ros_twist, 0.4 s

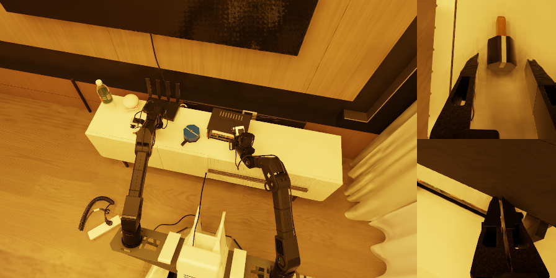R 540 -24 100, 78 35 -51, 40 -92 -1, 0. L 485 503 24, 1 67 -74, 100 6 7, 37. Camera -202 -51 1320, 49 12 -86, 24 -97 1

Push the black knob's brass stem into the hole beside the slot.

right_twist: {linear: {x: 0.000, y: 0.000, z: 0.000}, angular: {x: 0.00, y: 0.00, z: 0.00}}
right_gripper: {position: 0.000}
left_twist: {linear: {x: 0.001, y: 0.008, z: -0.012}, angular: {x: 0.02, y: -0.02, z: -0.02}}
left_gripper: {position: 0.000}
